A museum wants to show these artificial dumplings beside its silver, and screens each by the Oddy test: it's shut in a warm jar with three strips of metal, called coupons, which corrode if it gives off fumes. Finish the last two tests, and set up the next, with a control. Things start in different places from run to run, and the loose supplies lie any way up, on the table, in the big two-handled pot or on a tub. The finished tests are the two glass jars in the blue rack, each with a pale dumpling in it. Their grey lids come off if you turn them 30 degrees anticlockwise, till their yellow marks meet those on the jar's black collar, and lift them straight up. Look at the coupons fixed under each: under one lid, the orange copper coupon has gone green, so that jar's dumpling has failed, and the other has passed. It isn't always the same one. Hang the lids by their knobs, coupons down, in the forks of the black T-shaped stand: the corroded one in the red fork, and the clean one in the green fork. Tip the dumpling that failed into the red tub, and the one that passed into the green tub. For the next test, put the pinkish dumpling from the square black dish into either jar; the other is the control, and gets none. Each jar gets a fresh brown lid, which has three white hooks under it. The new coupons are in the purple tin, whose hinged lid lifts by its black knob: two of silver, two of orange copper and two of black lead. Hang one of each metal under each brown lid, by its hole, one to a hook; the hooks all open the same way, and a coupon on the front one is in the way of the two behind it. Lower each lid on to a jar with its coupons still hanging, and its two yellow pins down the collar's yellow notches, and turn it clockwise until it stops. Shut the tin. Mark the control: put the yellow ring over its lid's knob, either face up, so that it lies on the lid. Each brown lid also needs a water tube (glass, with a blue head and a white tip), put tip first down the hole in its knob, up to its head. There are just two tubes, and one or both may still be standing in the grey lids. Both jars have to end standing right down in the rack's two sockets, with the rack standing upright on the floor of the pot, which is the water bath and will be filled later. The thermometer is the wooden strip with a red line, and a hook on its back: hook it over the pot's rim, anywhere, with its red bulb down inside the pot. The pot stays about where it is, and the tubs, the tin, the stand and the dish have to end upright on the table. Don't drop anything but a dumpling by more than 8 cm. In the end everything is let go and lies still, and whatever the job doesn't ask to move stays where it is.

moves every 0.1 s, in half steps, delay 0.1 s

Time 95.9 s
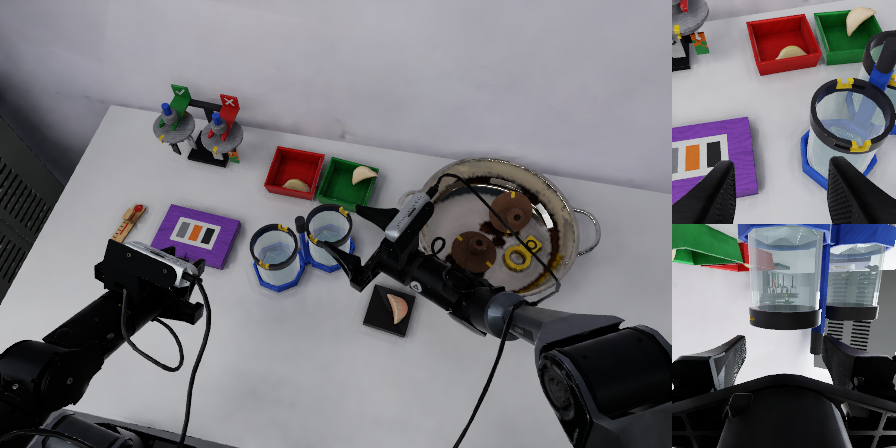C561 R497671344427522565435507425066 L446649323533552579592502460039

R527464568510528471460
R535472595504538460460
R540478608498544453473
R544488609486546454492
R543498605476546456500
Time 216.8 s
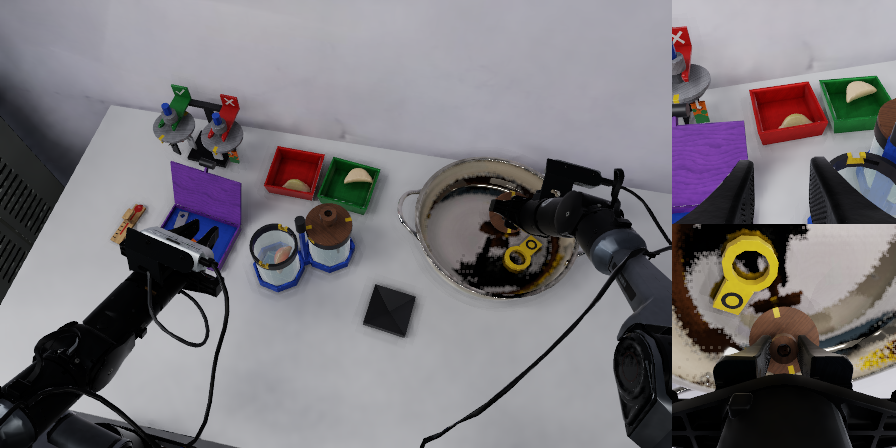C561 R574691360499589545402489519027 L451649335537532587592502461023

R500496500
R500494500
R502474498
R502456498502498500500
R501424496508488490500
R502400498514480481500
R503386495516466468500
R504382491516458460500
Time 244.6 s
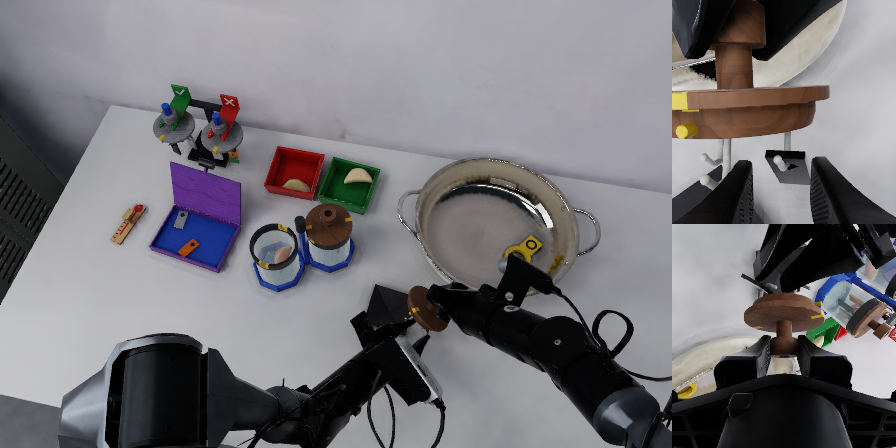C561 R532674317464579550416449518026 L529682308570536562558522422024

hold
hold
L498498500
L498496498
L483492487
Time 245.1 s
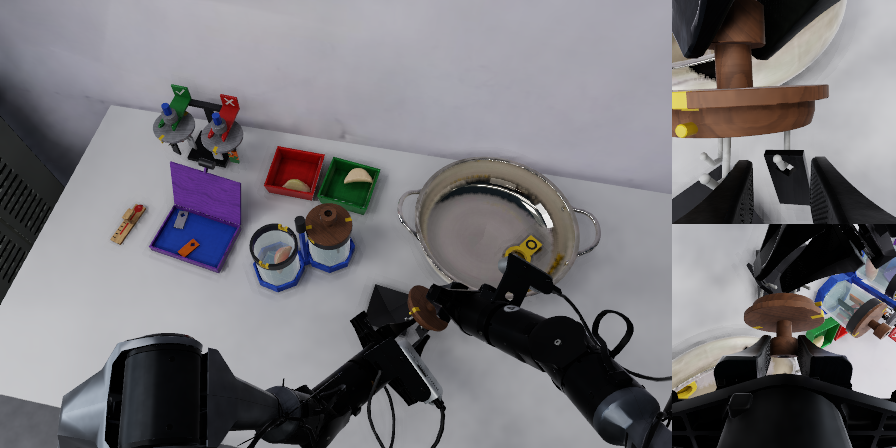C561 R532674318464578550416449518026 L529682308570536562558522422024

L466488477
L454486465
L446480460
L435470465498502500500
L424462471497506503500
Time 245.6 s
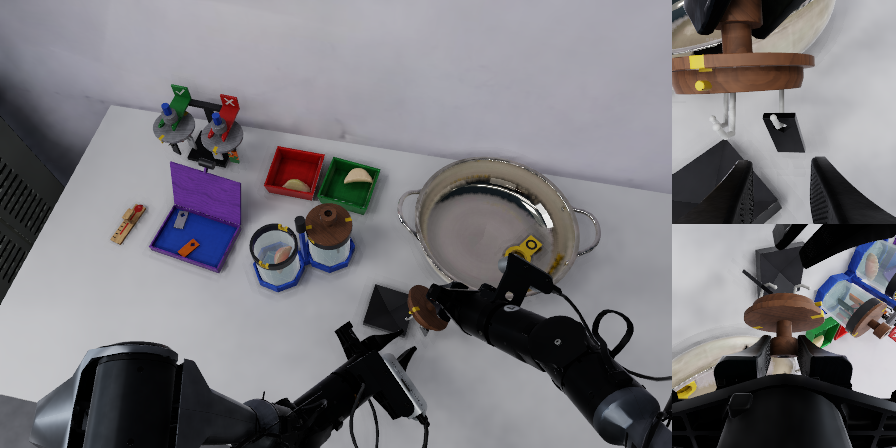C561 R532674318464578550416449518026 L522680303570537561557522421024

L404446500495502505500
L389438524493500506500
L373440556493492508500
L365446576494486510500
L362464583496482517500
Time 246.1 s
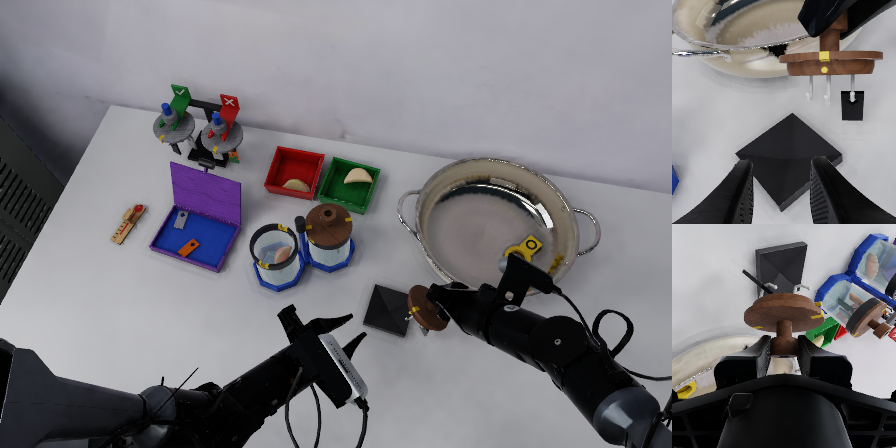C561 R532674318464578550416449518026 L501666307569540561559519421024

L363478585497480523500
L366494582494480528500
L369504577490478531500
L375512574485480534500
L381512575483482534500
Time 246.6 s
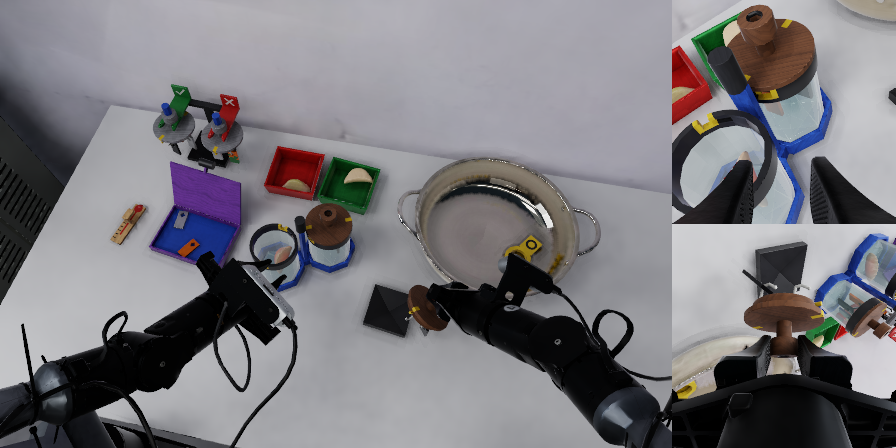C561 R532674318464578550416449518026 L473662326550552569568525432024

L380522577472482531500
L376530578466482530500
L376558578453488527500
L377580576445492522500
L399596561443498512500
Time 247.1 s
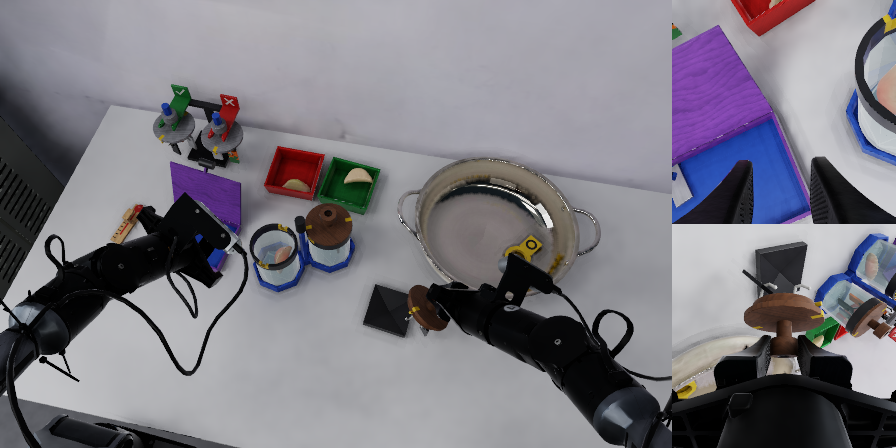C561 R532674318464578550416449518026 L446667344527574561573525437024

L416602549446502504500
L449596528454504498500
L470586513462506496500
L490556500477506497500
L499530496487506499500
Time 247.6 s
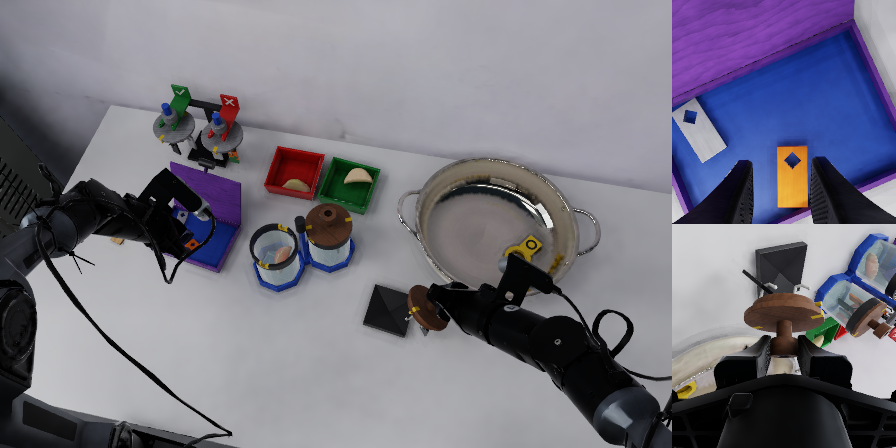C561 R532674318464578550416449518026 L432685353525590536573506432024

L501512496494504499500
L502506498
L502506498
L501508496
L501506496
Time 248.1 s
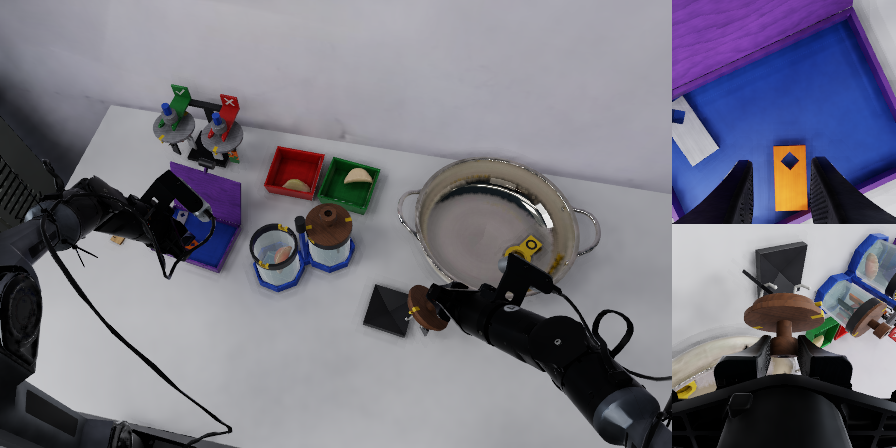C561 R532674318464578550416449518026 L432687353526591532572504431024

L502504498
hold
hold
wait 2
L500516498
L500532498
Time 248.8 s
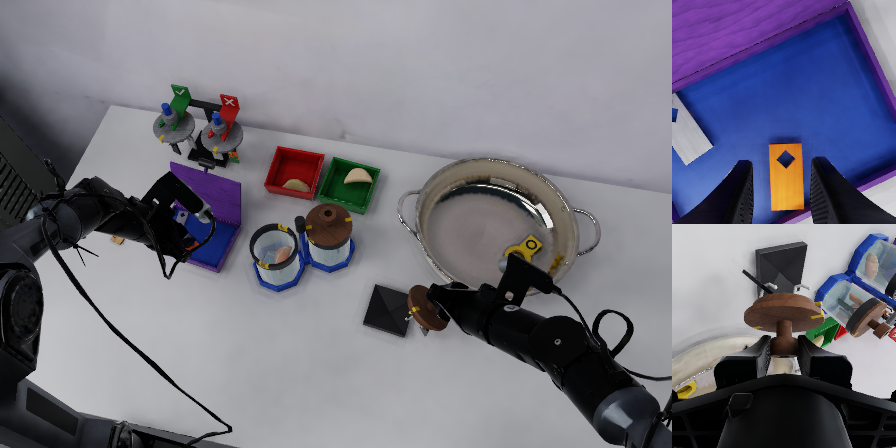C561 R532674318464578550416449518026 L432688353526591531572503430024

L500540498
L500540498500496500500
L500534500
L500528500
L500518500
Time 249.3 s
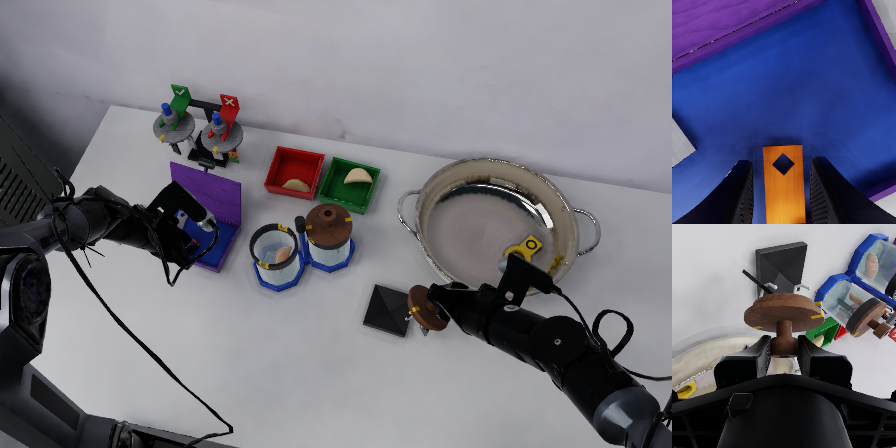C561 R532674318464578550416449518026 L432695352526592530571502430024

L500510498
L502506498
L502506498
L502506498
L502504498
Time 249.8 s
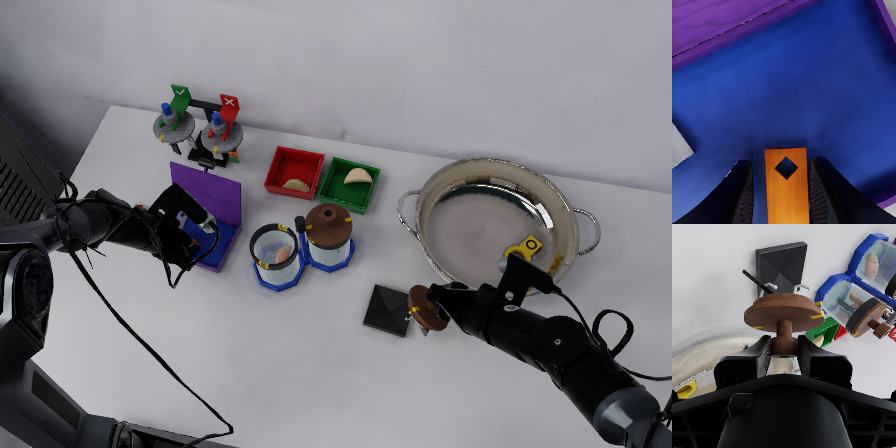C561 R532674318464578550416449518026 L432696352526592530572502430024

L502504498
hold
hold
hold
hold
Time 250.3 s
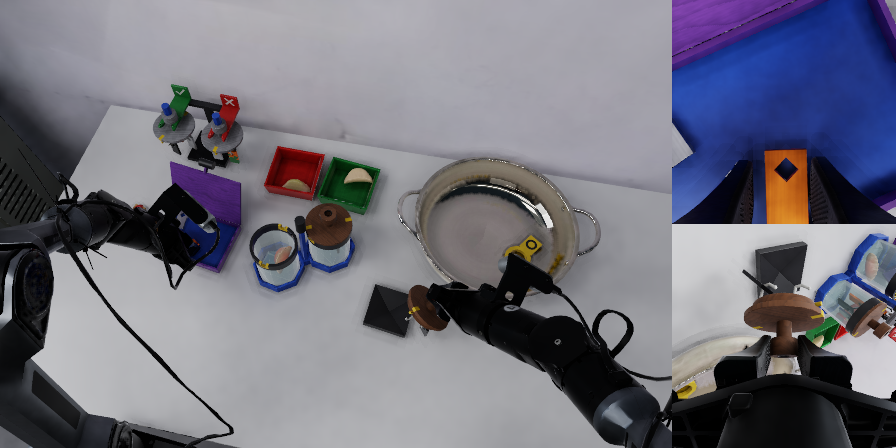C561 R532674318464578550416449518026 L432696352526591531573503431024

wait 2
L500502498500500500494
L500502498500500500494
L498502498500500500488
L496502501500500500489
L496502501500500500490
L496502501500498500494
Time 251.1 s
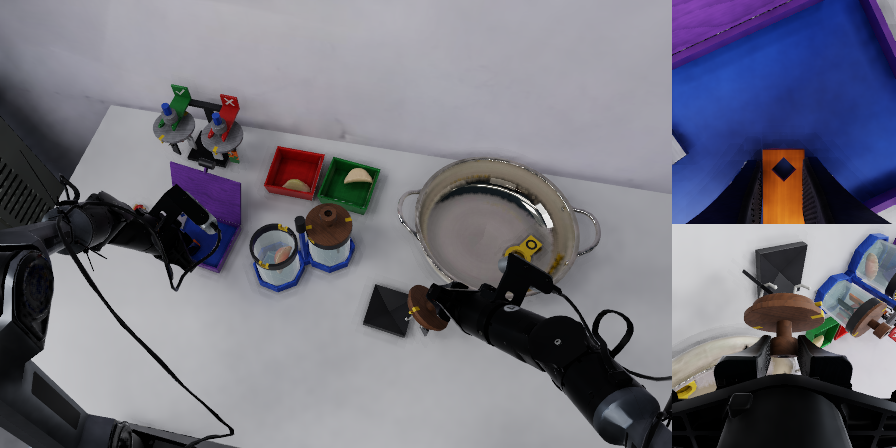C561 R532674318464578550416449518026 L433696352527591531572503431017

L496502501500498500494
L496502501500498500494
L498502500500498500504
L498490500
L498478500
L498458500
L498438500
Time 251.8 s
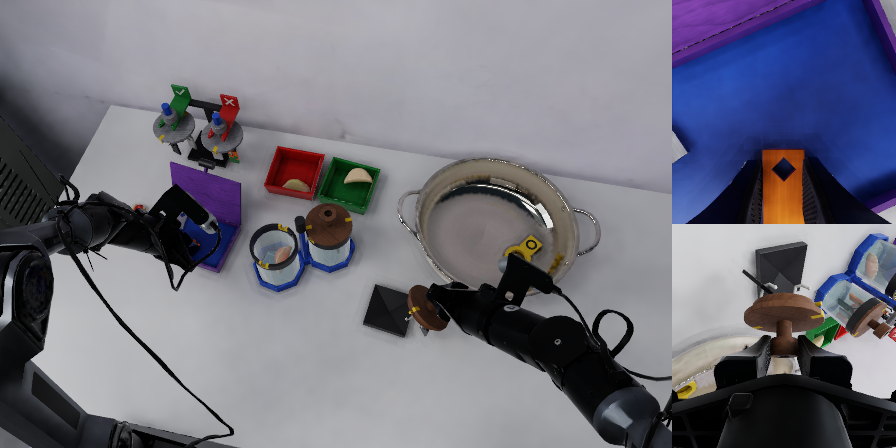C561 R532674318464578550416449518026 L432695352526592531573503432017

L506422501507504503500
L514416497511504504500
L537408490525510511500
L561400481534514515500
L595396465546520515500
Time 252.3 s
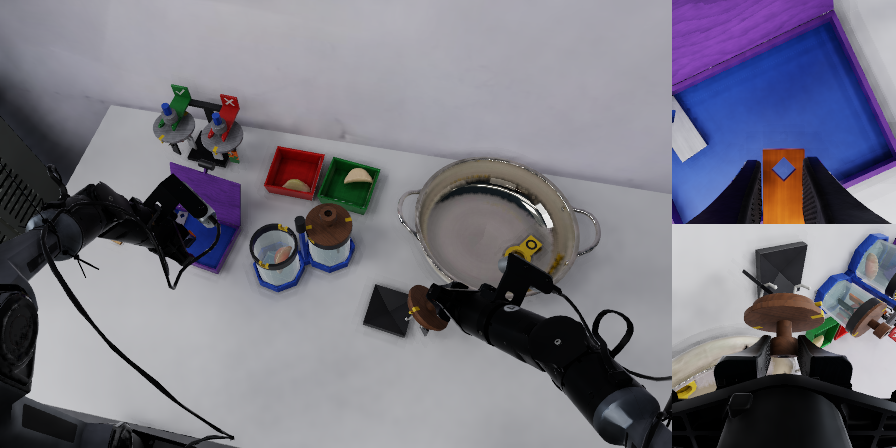C561 R532674318464578550416449518026 L436683350523590536570510430017

L614394459558522512500
L627410454559526499500
L631424453557528488500
L633444453545528472500
L635454452534530460500
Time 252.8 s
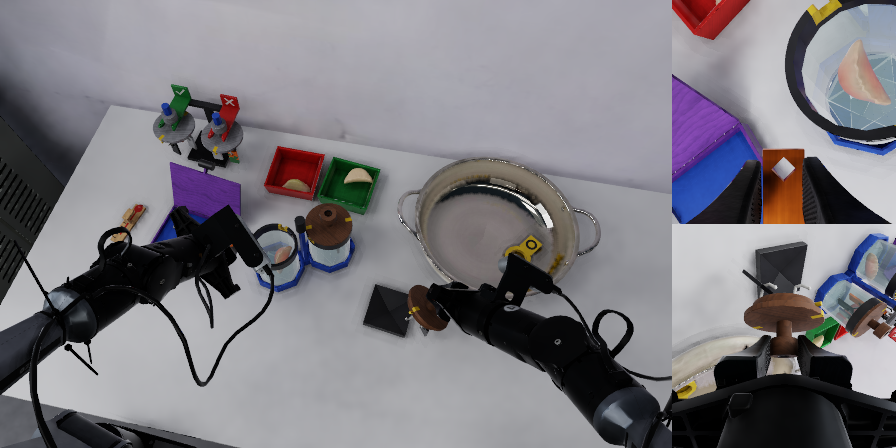C561 R532674318464578550416449518026 L459669339528576559555538426017

L633464453516530453500
L618466460509524455500
L588472471500520463500
L594484463484526465500
L616492450473534461500
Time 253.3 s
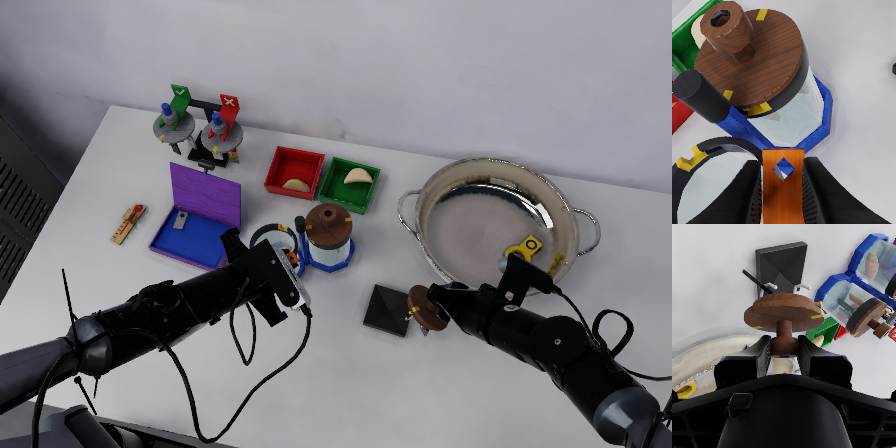C561 R532674318464578550416449518026 L481666330555560558551531420017

L640504437459542464500
L652506434450544466500
L633508444454538477500
L615512455462532486500
L586508471474524493500
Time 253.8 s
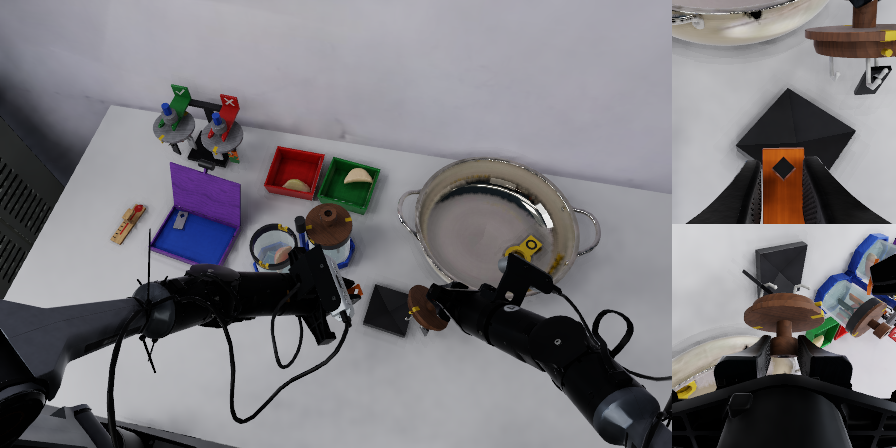C561 R532674318464578550416449518026 L506673319577560523532496405017

L566504486483516496500
L540494497493508495500
L525486503
L515482505
L512478508
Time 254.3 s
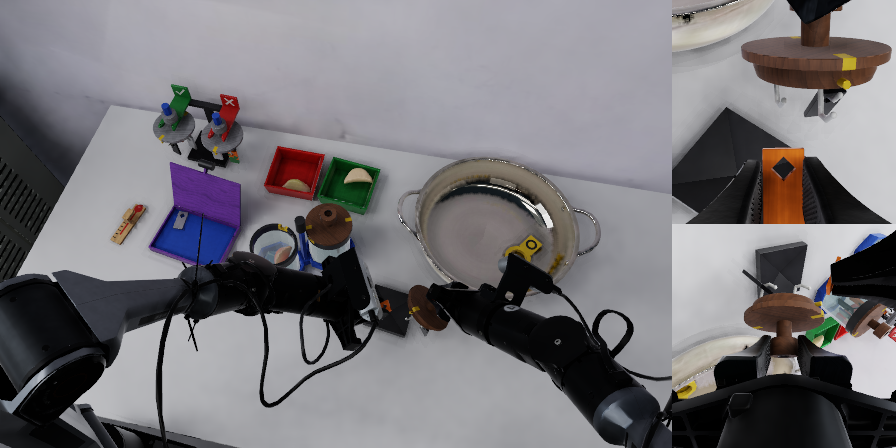C561 R532674318464578550416449518026 L515677316579561509523485404017

L512478508503500495500
L512478508505500495500
L510480506
L505486503
L503490503
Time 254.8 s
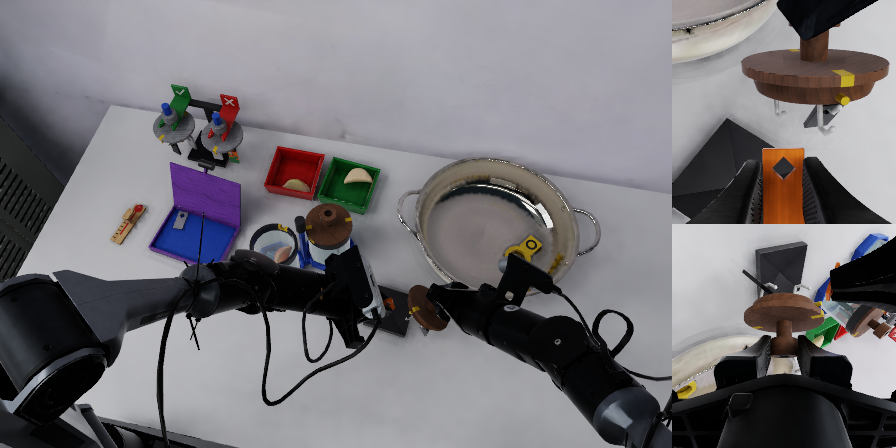C561 R532674318464578550416449518026 L517676316580560510523485404017

L500492502
L500494502
L500496502
hold
hold
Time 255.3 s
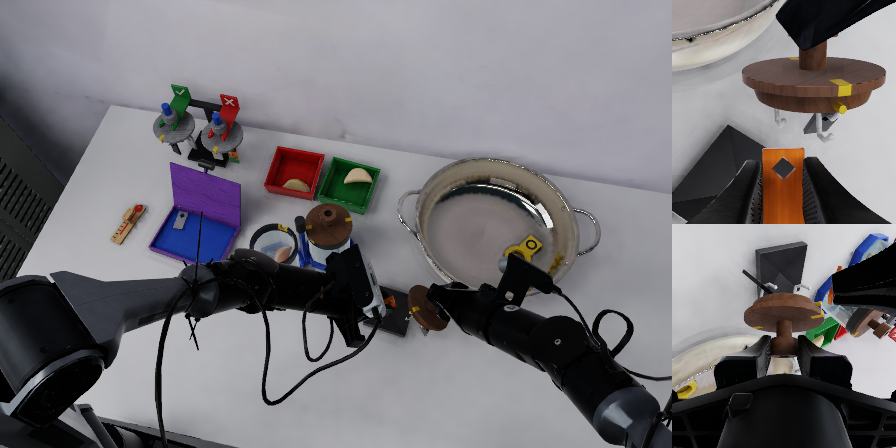C561 R532674318464578550416449518026 L517674317580559510522486404017

hold
L504504501
L511508502498500498500
L515512503497500497500
L517518502497500497500
L518520498
L520520498497502497500
L522518499
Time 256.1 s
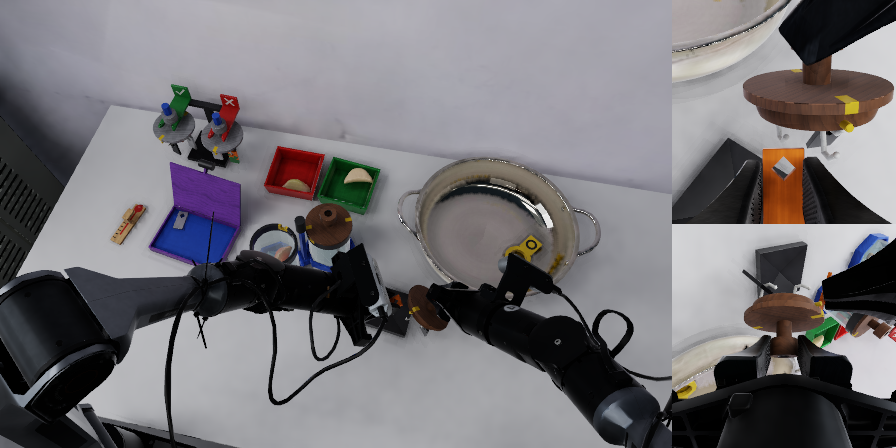C561 R532674318464578550416449518026 L520675317581557510523485404017

L525518501
L522516499
L520518500
L514520499
L512520499
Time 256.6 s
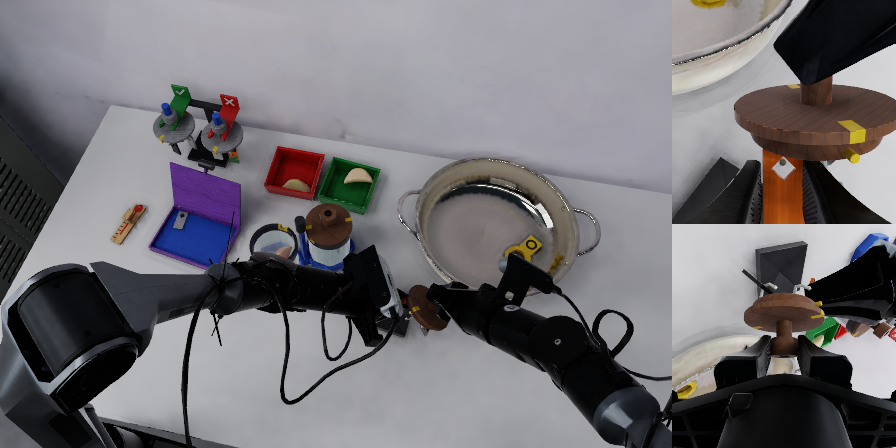C561 R532674318464578550416449518026 L524677317582556510522485404017

L510520500
L508520500
L504522501
L502524502
L502524502
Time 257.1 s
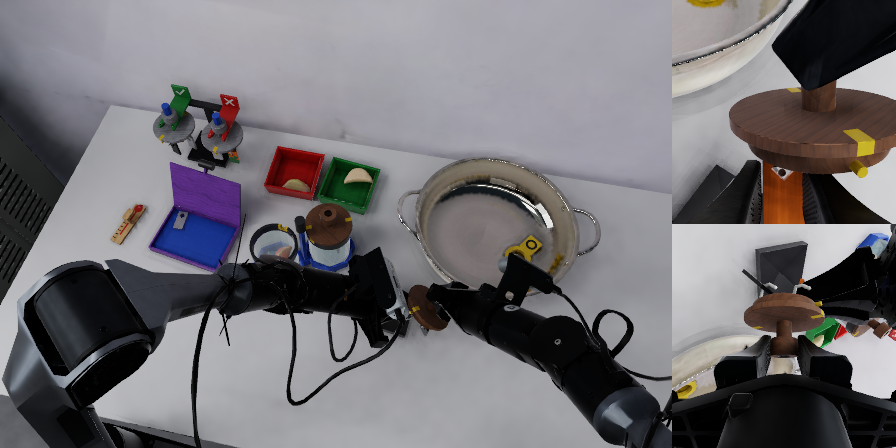C561 R532674318464578550416449518026 L526679318582556510522485404017

L502524500
L502518498
L502514498
L501512496
L501512496
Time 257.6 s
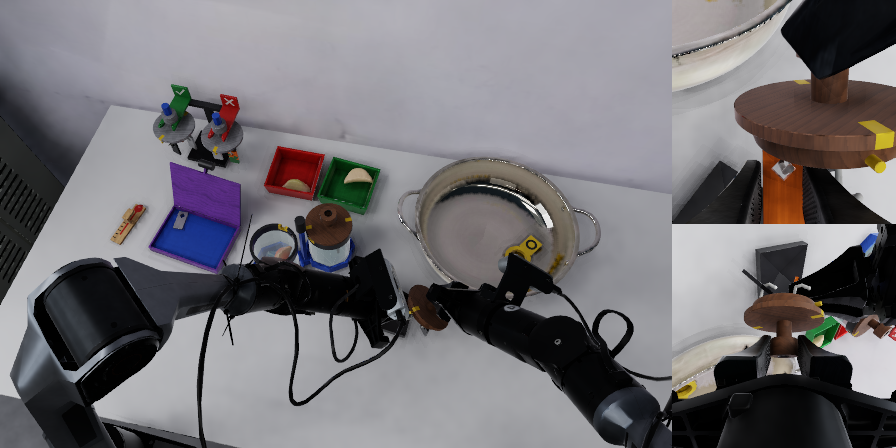C561 R532674318464578550416449518026 L526681318582556510522485404017

L501512496
L501512496
L500508498
L500504498
hold
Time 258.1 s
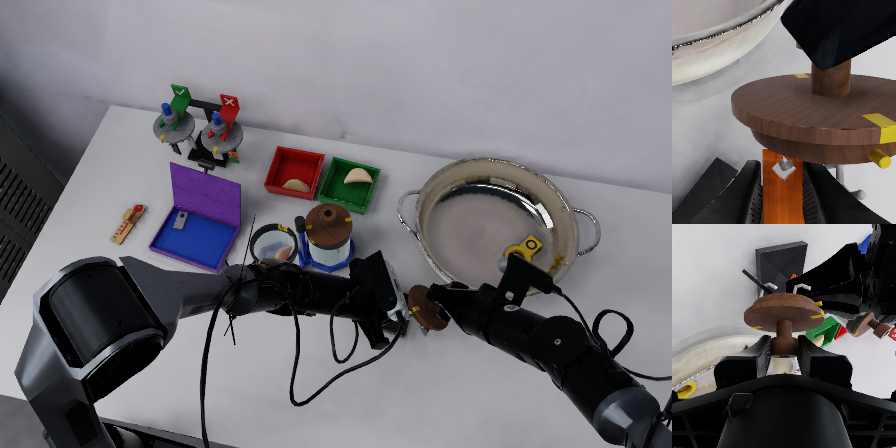C561 R532674318464578550416449518026 L526682318582557509522484404017

hold
hold
L500502500500500500514
L500502500500500500507
hold
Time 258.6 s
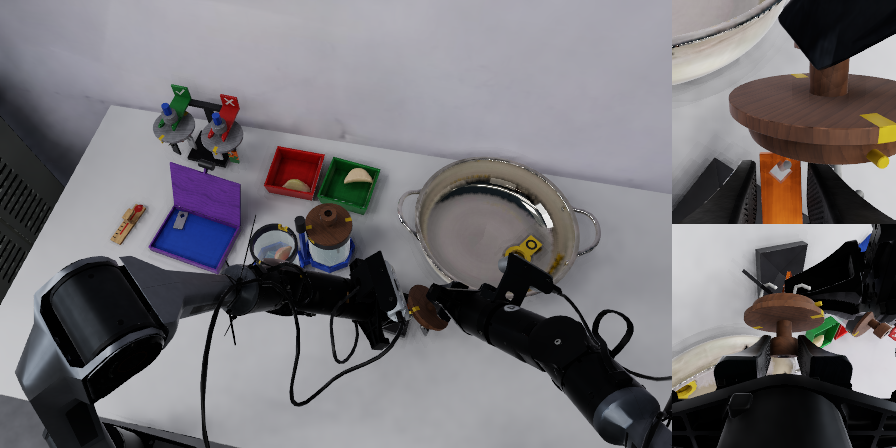C561 R532674318464578550416449518026 L526682318582557509522484404024

hold
hold
hold
hold
L498500500
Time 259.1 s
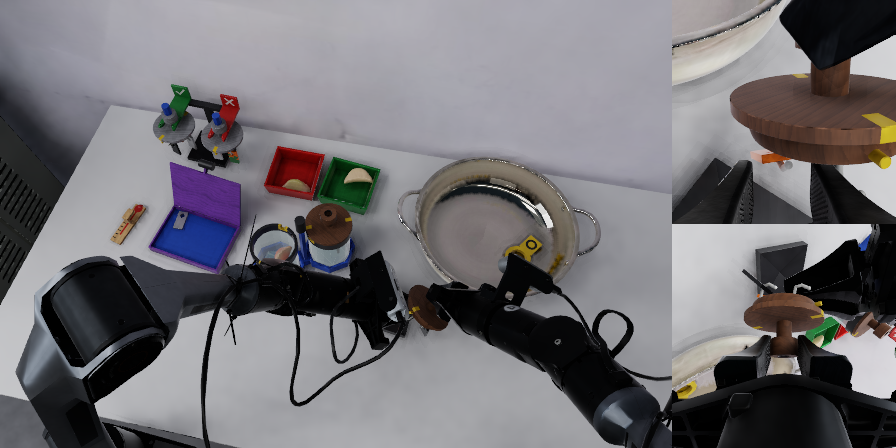C561 R532674318464578550416449518026 L526682318582556509522484404024

L496498499
L477494497
L460492494
L443484492
L435478492
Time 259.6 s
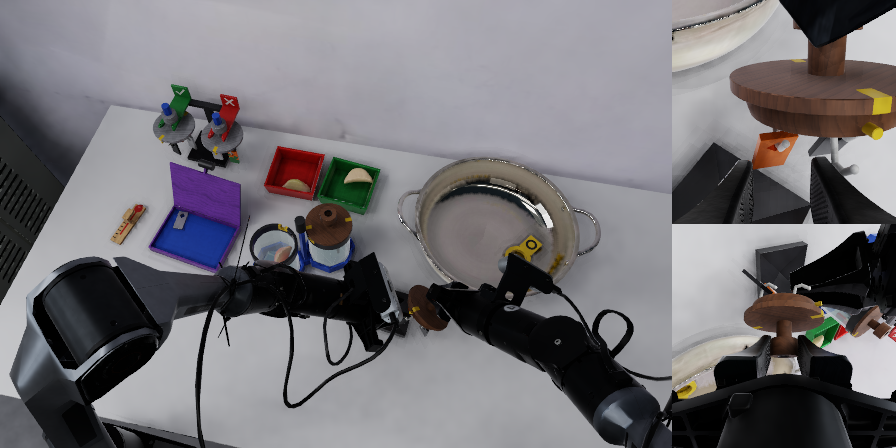C561 R532674318464578550416449518026 L522682317582557509522483404024

L424474482502498502500
L414474474503494503500
L412480454501494506500
L411488438501496506500
L404496455502488508500
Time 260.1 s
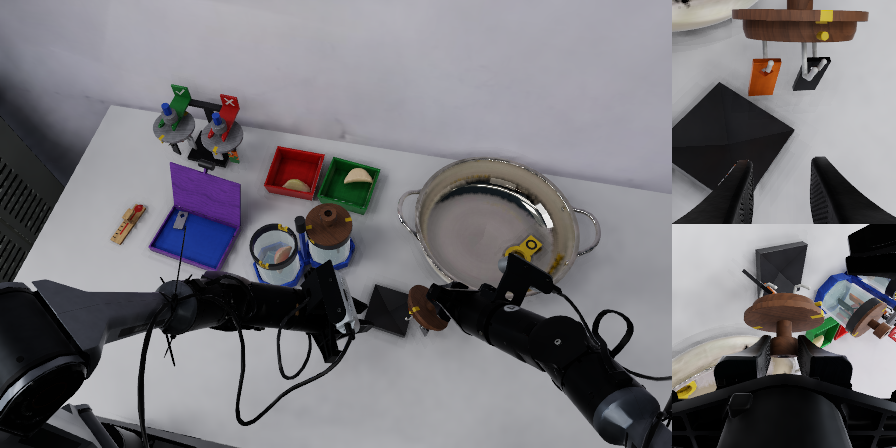C561 R532674318464578550416449518026 L508677311581557511525483405024

L397502479502480510500
L376504523506460511500
L357506549508446510500
L343508571509432512500
L340506582509426512500
